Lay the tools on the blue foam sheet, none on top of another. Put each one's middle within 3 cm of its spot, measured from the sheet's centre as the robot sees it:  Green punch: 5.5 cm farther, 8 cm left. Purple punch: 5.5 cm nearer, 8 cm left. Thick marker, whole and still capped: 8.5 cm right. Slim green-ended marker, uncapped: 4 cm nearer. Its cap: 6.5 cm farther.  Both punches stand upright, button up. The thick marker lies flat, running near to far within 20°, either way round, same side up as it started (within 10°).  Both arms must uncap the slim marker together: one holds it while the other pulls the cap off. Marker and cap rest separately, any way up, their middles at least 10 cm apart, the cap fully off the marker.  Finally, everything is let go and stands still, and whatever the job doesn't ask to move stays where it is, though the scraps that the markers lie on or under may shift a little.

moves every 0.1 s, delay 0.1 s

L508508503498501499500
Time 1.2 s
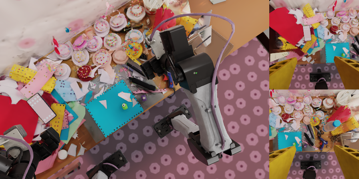C584 R516654293475589539586502551094 L417648225474588539584500554095

L517517507497501498500
L526526509495501497492
L530528509495500498492
L526524508496499499495
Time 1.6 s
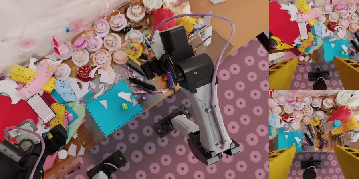C584 R516654293475589539586502551094 L424655227480591536586499550090

L523523508496497499494
L523524509496497499494
L524526509496497499500
L525527508496497499495
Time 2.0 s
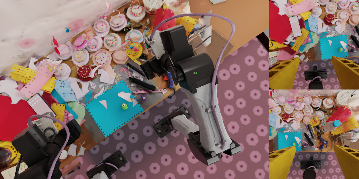C584 R516654293475589539586502551094 L434664231484594531588500547082

L525526508496497499495
L524525509496497499500
L524526509496497499494
L524529510495497499494
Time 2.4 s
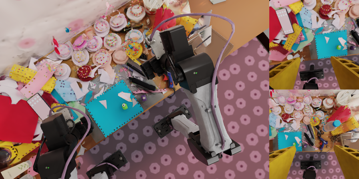C584 R516654293475589539586502551094 L444673234487596527589500545076

L524531510493497498500
L525532511493497498494
L525532511493497498494
L525531509494497499500
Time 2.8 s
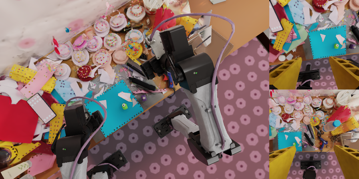C584 R516654293475589539586502551094 L454683237490597521590500543069

L525531509494497499494
L526531509494498499494
L525531509493498499500
L526532509493498498494
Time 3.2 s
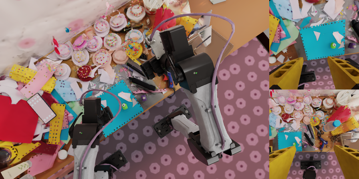C584 R516654293475589539586502551094 L464692241493599515591500541062

L526533509493498498494
L527532508493499498500
L529533507492499497495
L529532506492499496495
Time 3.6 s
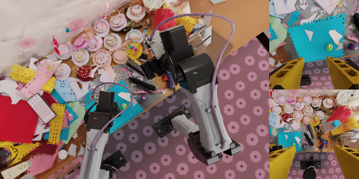C584 R516654293475589539586502551094 L472702245495599510592501540055

L527529506493499496500
L521520505495499497500
L518514505496499498494
L515510505497499498494
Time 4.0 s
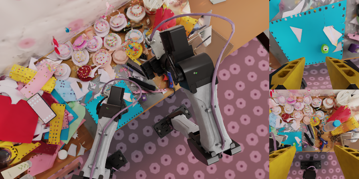C584 R516654293475589539586502551094 L480712247498600503592501539051

L514510505496499498500
L512510503496499498500
L510508501496499499500
L509507500496499499500
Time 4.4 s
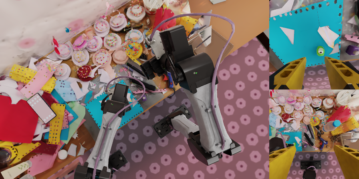C584 R516654293475589539586502551094 L484715249499600502592500538047

L509505500496500499500
L508506500496500499500
L508506499496500499500
L506505498496499500500
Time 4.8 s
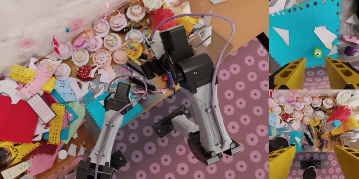C584 R516654293475589539586502551094 L486717250501600501593499538047

L505503497497499500500
L503501497497499500500
L502501496497499500500
L501501496496499500500
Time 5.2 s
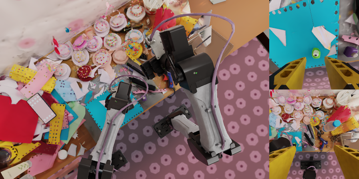C584 R516654293475589539586502551094 L487718250501600501593499538047

L501501496496499501500
L501501495497500501500
L500501494497500501500
L499500494
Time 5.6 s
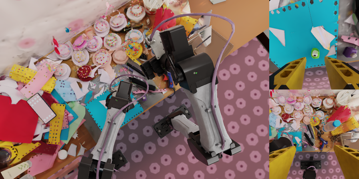C584 R516654293475589539586502551094 L488718251501600500592499538047

L498500496
L499500498
hold
hold
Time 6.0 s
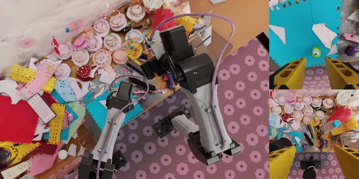C584 R516654293475589539586502551094 L488718249501600498592500538047

hold
L501507500500501500495
L502513499500503500495
L502517499500503500500
L502519498500504500500
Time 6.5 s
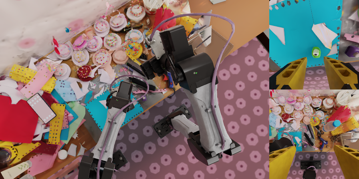C584 R516654293475589539586502551094 L488719249500600498592501538043

L501518498501503500500
L501517499501503500500
L501515500501503500500
L501514501
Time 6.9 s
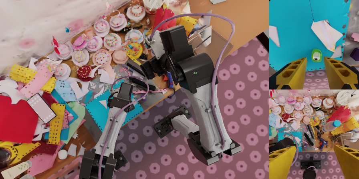C584 R516654293475589539586502551094 L488724249500600497593501538043

L501510500501502500492
L500507499501502500492
L500505499
L500505498
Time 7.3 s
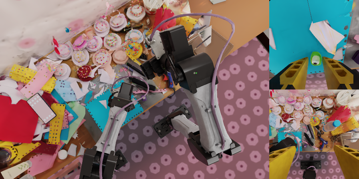C584 R516654293475589539586502551094 L489726249500600498593500537035

L500505498
L500505497
L500503498500502500465
L500502499500502500465
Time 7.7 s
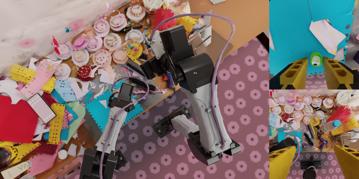C584 R516654293475589539586502551094 L489727249501600498593500537031

L499501500500501500475
L499500500500501500475
L499500500500500500475
L500491500
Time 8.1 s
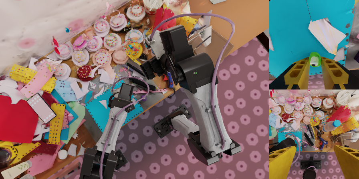C584 R516654293475589539586502551094 L489727248501600498593500535026

L499481500
L499473500
L500465501
L500468503
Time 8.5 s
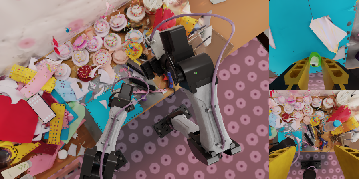C584 R516654293475589539586502551094 L488725248500600495594502535026

L500474503
L500482501
L500485501
L500486503
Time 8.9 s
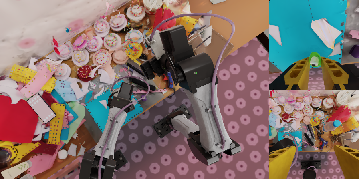C584 R516654293475589539586502551094 L488722247500600495594502535026

L501487504503500499490
L501490504
L500495502
L500500501
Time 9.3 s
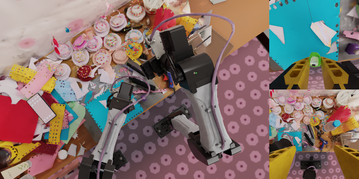C584 R516654293475589539586502551094 L489718248501600498594500535026

hold
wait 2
R499512494498502499500 L491501500500504500490
R497524488496503498500 L482501499500507500490
R496534482494505497489 L473501498500511500490
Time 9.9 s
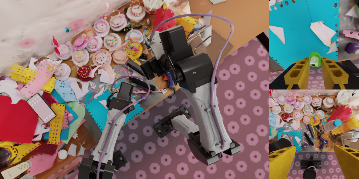C584 R516657292475590537586503551094 L488718248501600498594500533026

R495534482495506498489 L466502496500513500490
R496532483496508498494 L465502495500516500490
R498519491499507499500 L477503496500513500490
R497520492499507499492 L477503496500514500490
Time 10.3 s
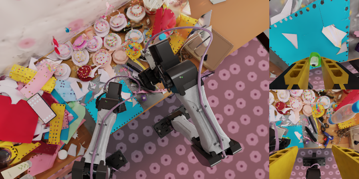C584 R515670284480594528587504549084 L478717248501600498597500524026

R496524491499508499492 L473503496500516500490
R496533484497508498500 L465503495500517500490
R497524489498507498500 L472502496501513500490
R497523490498508499492 L473503495501515500490
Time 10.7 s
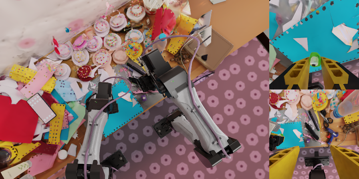C584 R514680279484596523589504544077 L469717247501600497599500512026

R496525490498508499492 L472503495501517500490
R496534484496508498500 L466503496500518500490
R497524488498507498500 L472503497500514500490
R496524490498508498492 L477505497500514500490
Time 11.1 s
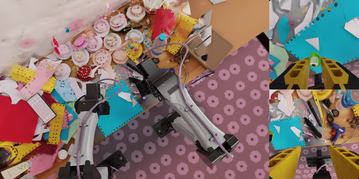C584 R513690273489598518592503540069 L460717246501600498600499499026

R495526490498508498492 L481508497500515500490
R496534485496508497500 L478510498500516500490
R498527488497507498500 L482511498500512500490
R497527489497508498493 L488516497500508500490
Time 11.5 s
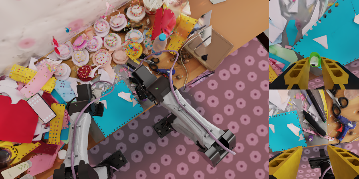C584 R512700268492599514594503535062 L453717245500600499599499486026

R495530489496508498493 L494521497499505500490
R495534485495508497500 L494524496498503500490
R496529488495507497500 L494523497
R495522490497506498493 L496521497
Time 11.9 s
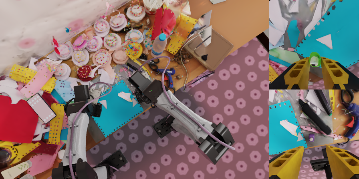C584 R512710263496600509595501530055 L451720245500600500598500480026

R495518492498506499493 L497518497
R496518491497505499500 L498517496
R498516492497505499500 L498516496
R499513493497504499500 L498516494
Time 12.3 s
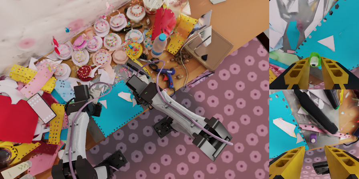C584 R510716260498600506597500526049 L450722245500600500598500479026

R499510493497503499500 L499516494
R499509493497502499500 L499516494
R500510493497502498500 L499515494
R501510492497502498500 L498515494
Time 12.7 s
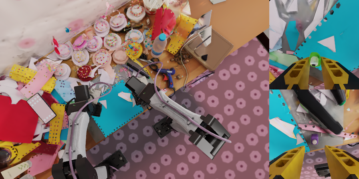C584 R509719259498600505597501524049 L450723245500600500598500479026

R501509493497502498500 L499515494
R502506494498502498500 L499514494497499499518
R502503496 L499514494497499499518
R503502496 L499513494497499499516
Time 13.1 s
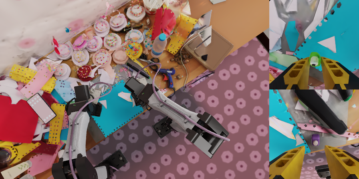C584 R509721258498600504597501523049 L450723245500600501598500479034

R503502496 L499513494497499500500
R503502496 L499511494
R503502496 L499506497
R503501497 L499502500
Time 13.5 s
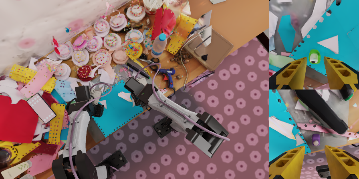C584 R509721258499600503598501522049 L450726244501600498598499479043

R502500498
R502500498
R502500499
hold
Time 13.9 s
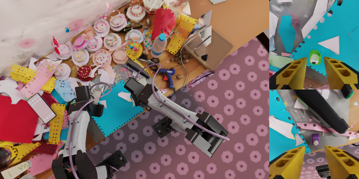C584 R509722258499600503598500522049 L450726244500600498598499480043

hold
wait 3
R500504501 L500489499
R501507502 L500478499
R500509503500500500493 L496464497502501499500
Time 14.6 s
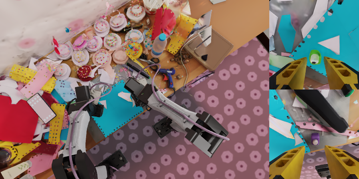C584 R510722257500600502598499522049 L450726243500600497598499480043

R498508504501500501493 L491451497506503499500
R496506505 L490448497509504499500
R496505505502499503500 L483456490509505498500
R496505506502499502500 L478468483508507497500
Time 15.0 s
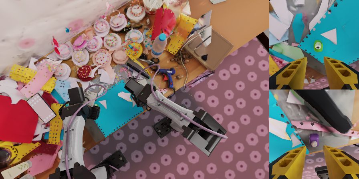C584 R511725256501600501598498522042 L446716242500600500598500480043

R497505505 L473476478508507496500
R497505505 L473480474508509496505
R497505505 L475482474508510496505
R497504505 L475482476509511496500
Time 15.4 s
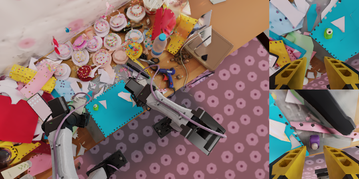C584 R510726257501600501597499522042 L435710234501600506598500479046

R497505505 L475482477510512496500
R497505505 L476482478510512497500
R498505505 L477482479510513497500
R497504505 L477481480511513497500
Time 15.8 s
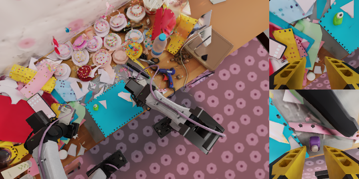C584 R510728257501600501597499522042 L423707225504599512597499475047

R497503505 L477479483511512497500
R497503505 L479478488512511498500
R498502504 L488481496510510499500
R498502504501500502491 L498487502507509498500
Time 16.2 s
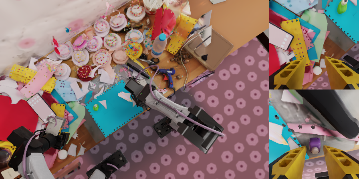C584 R510729257501600502597499522042 L414704216506598518596499470047

R498501504501500502491 L504491507506508498500
R498500504501500502495 L504492508505505498500
R497500504 L503492508505504499500
R497500503 L503492508505503499500
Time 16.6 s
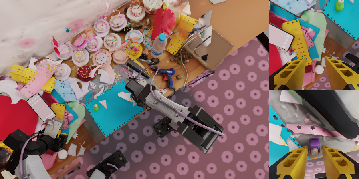C584 R510729257501600502598499522034 L413703216508598519594499465047

R498500503 L503492508505502499500
R498500502501499501466 L502493507504501499500
R499500501500500500466 L502494505
R499500500500500500476 L501496503
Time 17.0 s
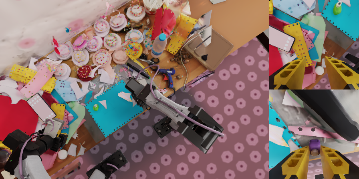C584 R510729258499600503597500522025 L414702217509597522593499464047

R500500500500500500476 L501498501
R500499500500500500476
R500492500
R500487500
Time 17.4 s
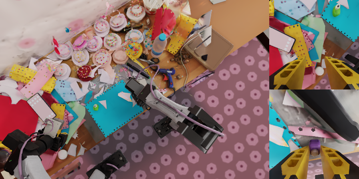C584 R510729258499600503597500522025 L414701218510597523593499464047

R500482500
R498482502
R496482503
R497484502
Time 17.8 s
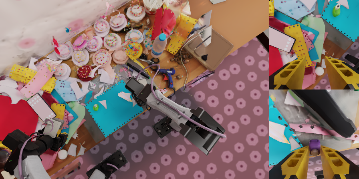C584 R510727257500600502597499522025 L414701218510597523593499464047

R498483502
R497483502
R497482502
R497484502
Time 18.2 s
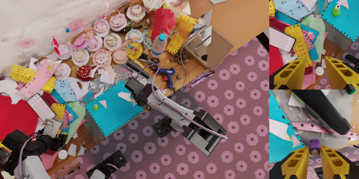C584 R510724257501600502597499522025 L414701218510597523593499464047

R497487502
R497490502
R497492502
R496492503
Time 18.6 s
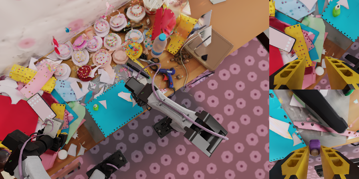C584 R511722257501600501597499522025 L414701218510597523593499464047

R496493503
R498495502
R500498500
hold
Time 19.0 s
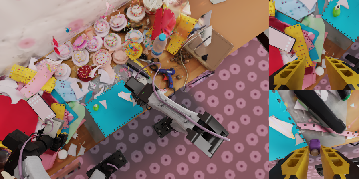C584 R510720258499600503597500522025 L414701218510597523593499464047

hold
hold
hold
hold
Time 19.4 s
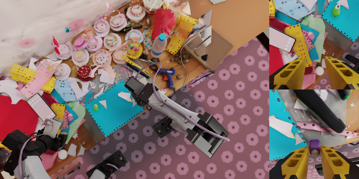C584 R510720258500600502597500522025 L414701218510597523593499464047

hold
hold
R490500493500497500490
R481500486500494500490
R471500479500492500490
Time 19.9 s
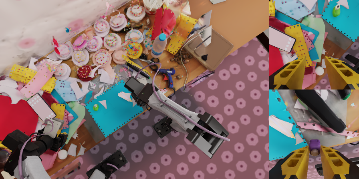C584 R509720257499600503597500524025 L414701218510597523593499464047

R466501476500492500490
R468503478500493499490
R468503478500494499490
R466502477500494500490
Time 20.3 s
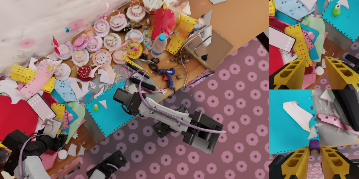C584 R499719249499600502593500537025 L414701217510597523593499464047

R464502475500493500490
R474503483500496500490
R474504483500496500490
R473504481500495499490
